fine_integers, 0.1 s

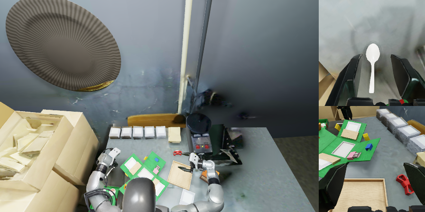R 298 -208 159, 36 86 -35, 93 -38 2, 81. L 338 238 41, 16 -13 -98, -57 -82 2, 39. Camera -50 -46 1071, 66 -4 -75, -4 -100 1
29840,-20801,15892,-17929,-12207,-12566,8097,33779,23780,4102,29084,-9026,2959,3930

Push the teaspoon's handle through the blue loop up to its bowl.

29852,-20776,15896,-17920,-12227,-12552,8177,33817,24653,4122,29350,-8855,2938,4038
